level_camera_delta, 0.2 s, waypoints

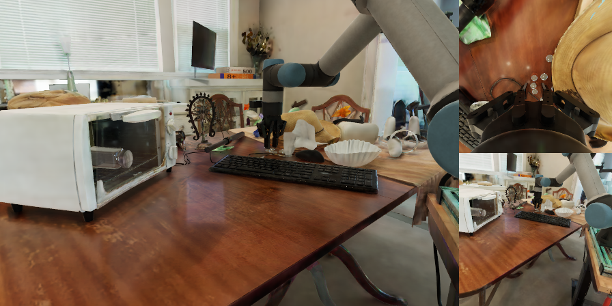R 157 222 1093, 0 100 1, 82 0 58, 30. Camera 258, 0 23 97, 100 0 0

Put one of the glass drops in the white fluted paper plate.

R498510497499498500501
